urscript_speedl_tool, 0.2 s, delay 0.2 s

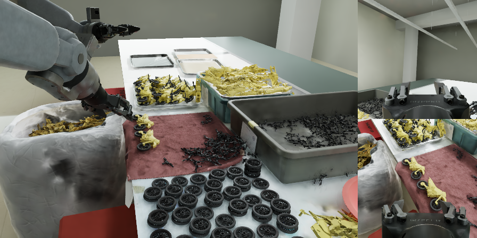R -158 304 720, 20 69 69, 96 1 -29, 74. L -150 112 984, 70 -15 -70, -71 -6 -70, 50. Camera 421, 0 39 92, 100 0 0

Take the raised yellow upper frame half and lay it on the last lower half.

speedl(in_tool([-0.010, 0.002, -0.018, 0.00, 0.00, 0.00]), a=5) # right
rq_move(70) # right
speedl(in_tool([0.000, 0.000, 0.000, 0.00, 0.00, 0.00]), a=5) # left
rq_move(130) # left
